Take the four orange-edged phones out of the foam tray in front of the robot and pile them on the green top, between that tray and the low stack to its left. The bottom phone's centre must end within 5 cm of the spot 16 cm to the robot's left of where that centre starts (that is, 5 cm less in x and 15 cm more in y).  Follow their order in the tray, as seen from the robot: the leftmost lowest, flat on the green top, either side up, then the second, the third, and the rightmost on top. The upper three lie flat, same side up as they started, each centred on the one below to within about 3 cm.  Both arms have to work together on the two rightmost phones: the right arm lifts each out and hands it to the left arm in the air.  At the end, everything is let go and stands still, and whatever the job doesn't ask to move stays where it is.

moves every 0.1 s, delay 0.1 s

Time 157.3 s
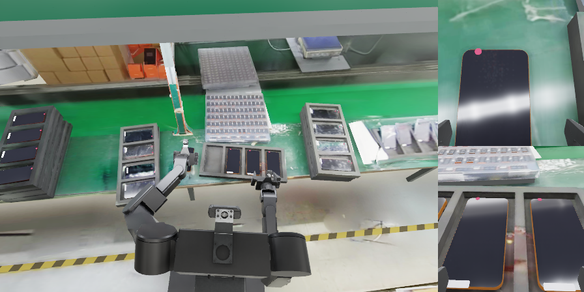C558 R568775384504536593600500496099e575774263 L462781413503577563600500495088e414746325

L558494498501503500495
L577497497500504498500
L574497499
L567498501
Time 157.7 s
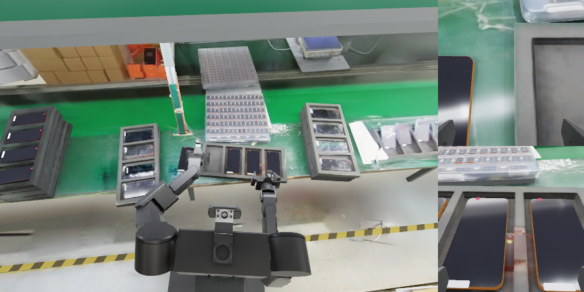C558 R568775384504536593600500496099e575774263 L487779411506577564600499493083e428748331

L564502500
L564503499
L565502500
L556505501
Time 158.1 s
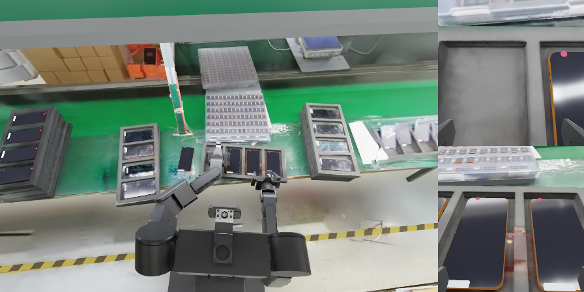C558 R568775384504536593600500496099e575774263 L513779409506577564600498493083e449750337

L548509501
L529515501
L517517502
L504517502
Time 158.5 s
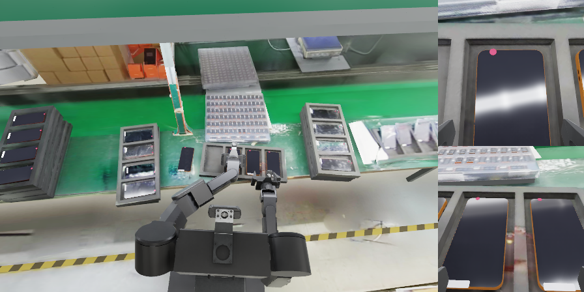C558 R568775384504536593600500496099e575774263 L528782409506576564600498492083e463749339

L499516500
L498509499
L499506498e499498502
L500505497e499498502
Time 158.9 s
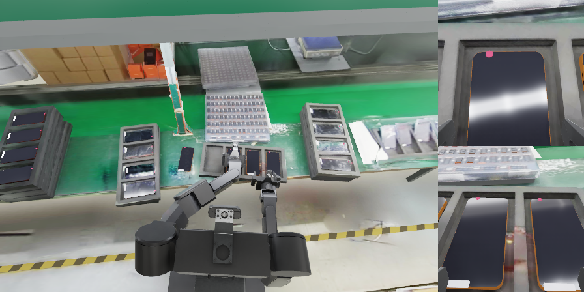C558 R568775384504536593600500496099e575774263 L529784409506577564600498493083e465749338

L498502500
L497503500
L497503500
L497503500
L497503500
L497503500
L496502500
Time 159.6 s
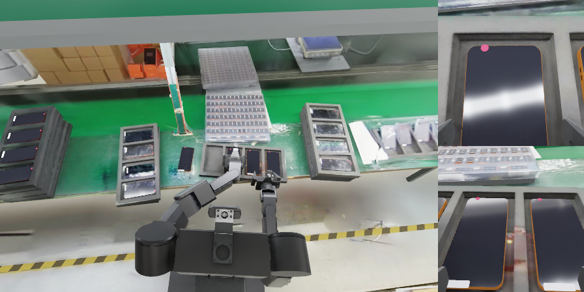C558 R568775384504536593600500496099e575774263 L529785409506577564600499492083e465749339

L496502501
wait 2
L496504500500498500500
L494507500500497500500
L496510500
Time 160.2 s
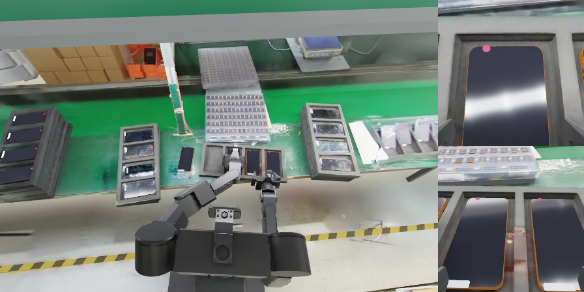C558 R568775384504536593600500496099e575774263 L528785410504576565600500493083e465749338

L497514499
L499514497
L500510497
L500506498
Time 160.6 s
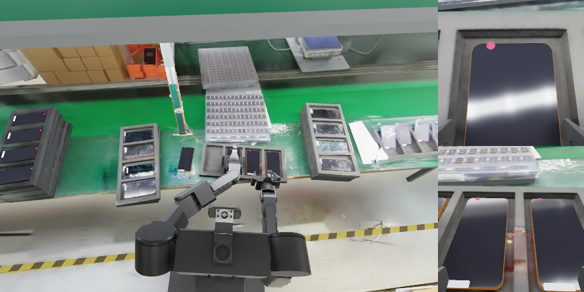C558 R568775384504536593600500496099e575774263 L527788410504576565600501493083e465750338

L500505498e500498502
L500504497e500498502
L498501500
hold
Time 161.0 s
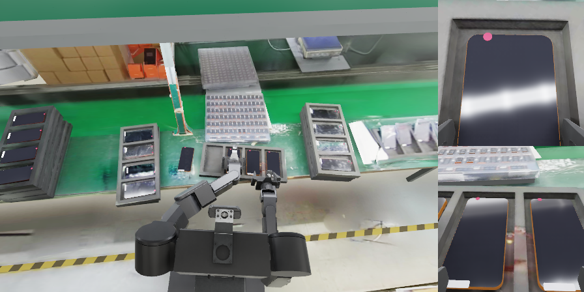C558 R568775384504536593600500496099e575774263 L528790409504577564600499495083e466750338

hold
L498501500500499501495
L499502500500499501495
L499502501
hold
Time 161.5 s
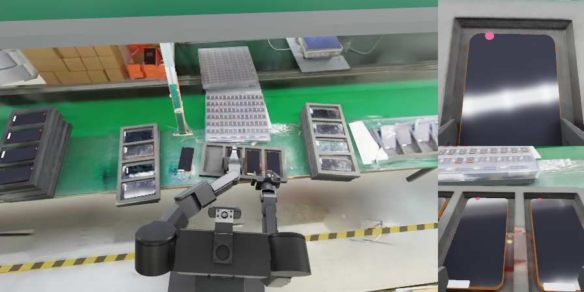C558 R568775384504536593600500496099e575774263 L527790409504577564600499495078e466750338

L499502500500500500460
L499502500500500500460
L499501500500500500460
L499500501500500500460
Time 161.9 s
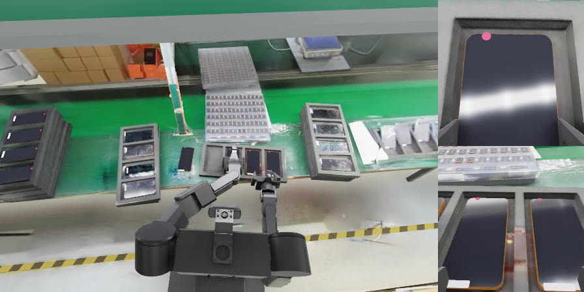C558 R568775384504536593600500496099e575774263 L527790409504577564600499495074e465750338

L499500501500500500460
L496490502503500499490
L493480503505501497490
L494468502504502497490e481492509
L493461502503501498490e481486514
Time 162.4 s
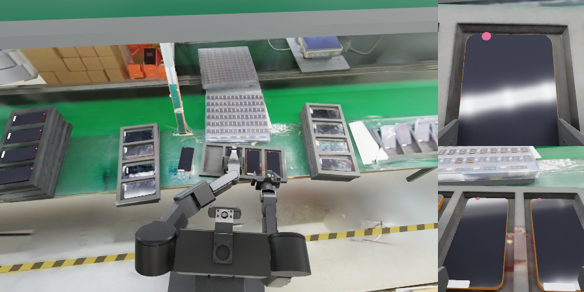C558 R568775384504536593600500496099e575774263 L526787408505576565600498495074e463749339

L487462504504502499490
L480463506505502498490
R500500500500500500483 L460478502503501499490
R500500500500500500483 L447488500
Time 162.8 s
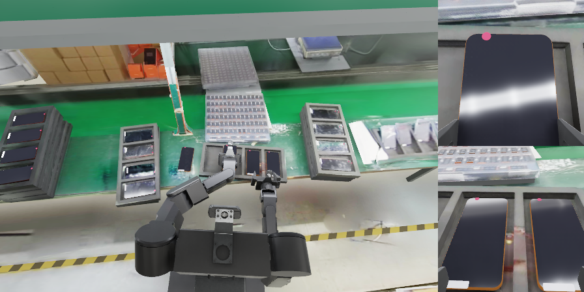C558 R568775384504536593600500496091e575774264 L518778409506576565600497494074e452746341

R496501505496500500491 L437493498501500500490
R493502510491500500500 L436494495500500500490
R486497524486501500500 L435494495500500499490
R477497533482501501500 L435493496500500499490
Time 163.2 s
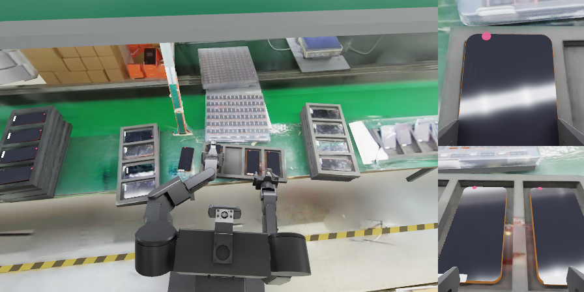C558 R568778386506550586600498494082e573774271 L493779409505577564600500493074e431745337

R469499538481500503500 L439494497
R470506536478500502500 L444497497
R478513528482500501500 L459503497501500499490
R481515522488500501500 L469507498
